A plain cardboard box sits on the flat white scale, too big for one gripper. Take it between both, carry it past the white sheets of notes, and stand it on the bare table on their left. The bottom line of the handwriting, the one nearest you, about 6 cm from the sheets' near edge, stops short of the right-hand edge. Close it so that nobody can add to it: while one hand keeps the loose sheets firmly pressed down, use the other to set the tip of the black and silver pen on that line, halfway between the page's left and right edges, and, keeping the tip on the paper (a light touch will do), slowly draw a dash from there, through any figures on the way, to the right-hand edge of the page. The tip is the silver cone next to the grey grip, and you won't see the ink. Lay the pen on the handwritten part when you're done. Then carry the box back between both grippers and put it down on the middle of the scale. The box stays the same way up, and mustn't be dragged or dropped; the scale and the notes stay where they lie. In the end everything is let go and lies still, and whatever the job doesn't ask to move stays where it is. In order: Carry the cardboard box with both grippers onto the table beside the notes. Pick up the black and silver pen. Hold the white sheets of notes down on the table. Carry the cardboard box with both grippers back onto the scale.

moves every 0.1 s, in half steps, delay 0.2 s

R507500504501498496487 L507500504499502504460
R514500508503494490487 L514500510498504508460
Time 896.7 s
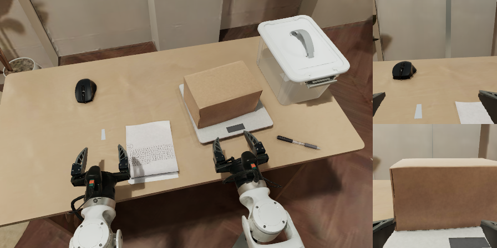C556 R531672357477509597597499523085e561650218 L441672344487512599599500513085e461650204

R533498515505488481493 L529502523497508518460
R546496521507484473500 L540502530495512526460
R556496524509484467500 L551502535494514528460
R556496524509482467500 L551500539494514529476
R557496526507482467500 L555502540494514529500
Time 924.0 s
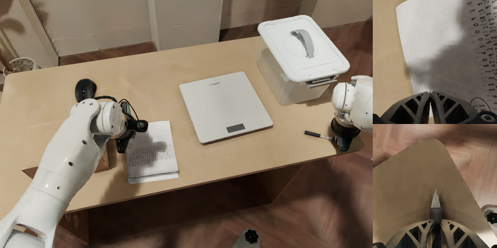C556 R625696365528596508473516405011e590588298 L458687368515590542496543410000e426629265

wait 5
R501502498500500500514
R501502498500500500506
hold
hold
hold
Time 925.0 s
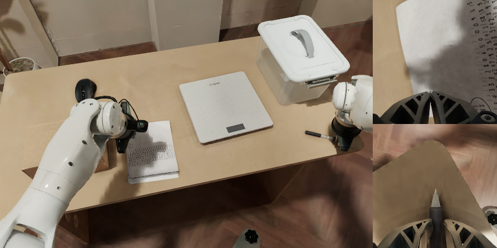C556 R626695365529595508473516405018e590588298 L458687368515590542496543410000e426629265

hold
R500502500
R502504501
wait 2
R496502499
R496502499
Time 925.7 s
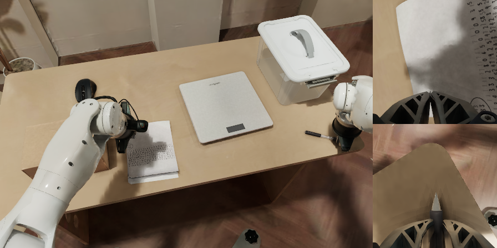C556 R627696365529595508473517405017e590588298 L458687368515590542496543410000e426629265

R496502499
R496502499
R496502499
R496502499
R496502499
R496502499
R496502499
R496502499
R496502499
R496502499500500500484
R496502499500500500484
R496502501500498500490
R498502499500498500491
R498502499500500500491
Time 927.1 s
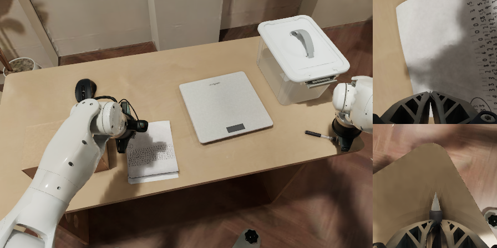C556 R626696365530595508473517405011e590588298 L458687368515590542496543410000e426629265

hold
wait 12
R492488498
R488474499501500502491 L500502500
R471458500504506507491 L500504500
R459450499506512510491 L500506500
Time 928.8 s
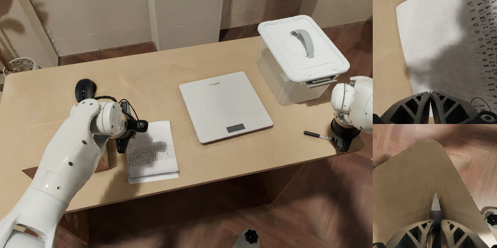C556 R625695365529595508473516405011e590586298 L458687368515590542496543410000e426629265

R462464502504508509491 L500506500
R454480500504508509491 L502508501
R439488496505512514491 L502508501
R426488496506514516491 L502508499
R430488499506514514491 L502510499
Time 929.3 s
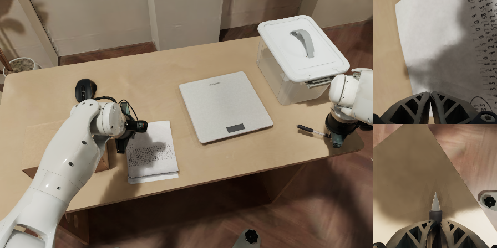C556 R614688363522597509464516408011e594577296 L458688369515590542497543410000e426629265

R428490499506512514491 L504512499
R428490497506514516491 L504512499
R457492498504508509491 L504508499
R456492500504508509491 L502508499
R442492499507512512491 L502508499
